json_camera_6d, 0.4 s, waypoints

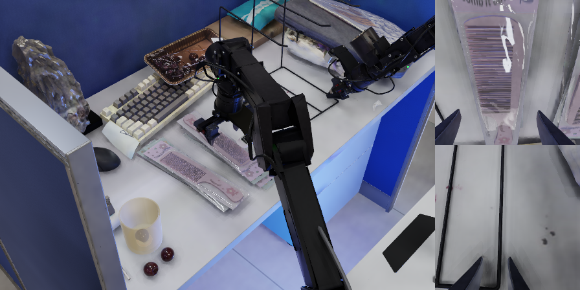R 309 -135 1332, -48 32 82, 75 -33 57, 27. L 13 -26 1161, -10 64 76, -74 46 -48, 77. Camera 843, 0 -72 -70
{"right": {"position": [0.309, -0.135, 1.332], "rotation": [-0.448, -0.890, 0.080, 0.752, -0.327, 0.572], "gripper": 0.027}, "left": {"position": [0.013, -0.026, 1.161], "rotation": [0.663, 0.616, -0.426, -0.742, 0.463, -0.484], "gripper": 0.077}}

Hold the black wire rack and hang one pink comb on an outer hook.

{"right": {"position": [0.307, -0.136, 1.338], "rotation": [-0.441, -0.894, 0.071, 0.753, -0.326, 0.572], "gripper": 0.026}, "left": {"position": [0.008, -0.015, 1.180], "rotation": [0.664, 0.611, -0.431, -0.742, 0.468, -0.480], "gripper": 0.076}}
